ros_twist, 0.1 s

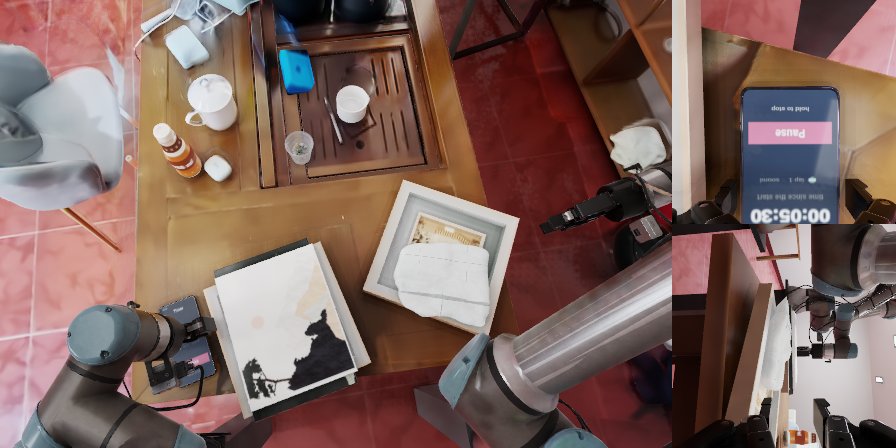R 383 -448 95, -19 97 -14, 0 14 99, 38. L 263 294 7, 0 0 -100, -25 97 0, 87. Camera 201 0 851, 30 -4 -95, -13 -99 0

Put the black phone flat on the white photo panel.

right_twist: {linear: {x: 0.000, y: 0.000, z: 0.000}, angular: {x: 0.00, y: 0.00, z: 0.00}}
right_gripper: {position: 0.038}
left_twist: {linear: {x: 0.000, y: 0.000, z: 0.000}, angular: {x: 0.00, y: 0.00, z: 0.00}}
left_gripper: {position: 0.084}
